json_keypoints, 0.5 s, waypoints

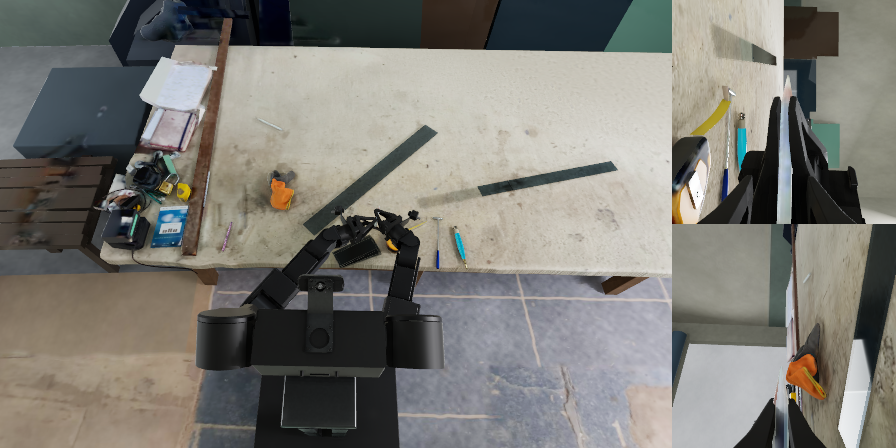R 524 -169 122, 79 61 -5, 0 -8 -100, 6. L 484 -151 120, 45 -89 -6, -1 -8 100, 29. Camera -190 -35 1278, 50 1 -87, 2 -100 0
{"right": {"points": [429.0, -242.0, 127.7, 523.9, -167.9, 134.6, 523.8, -169.9, 108.8]}, "left": {"points": [429.4, -44.4, 127.8, 483.4, -153.0, 144.3, 484.1, -149.1, 95.8]}}

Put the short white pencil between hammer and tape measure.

{"right": {"points": [428.4, -275.7, 131.4, 522.6, -200.7, 127.4, 522.2, -204.3, 106.8]}, "left": {"points": [438.9, 17.3, 143.2, 494.2, -90.7, 160.6, 495.3, -86.6, 110.8]}}
